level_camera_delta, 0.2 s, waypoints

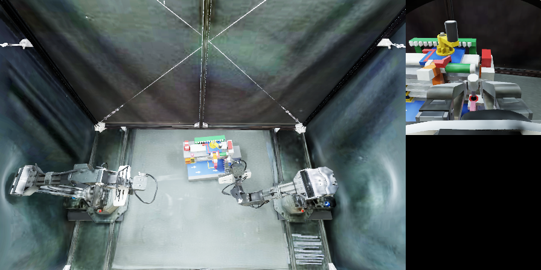R 157 1060 375, -19 28 94, 98 2 20, 14. L -256 966 205, 30 95 0, 0 0 100, 0. Camera 1219, 3 90 43, 100 -3 0

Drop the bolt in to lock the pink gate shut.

R499502508501501500486 L501500500500500500500
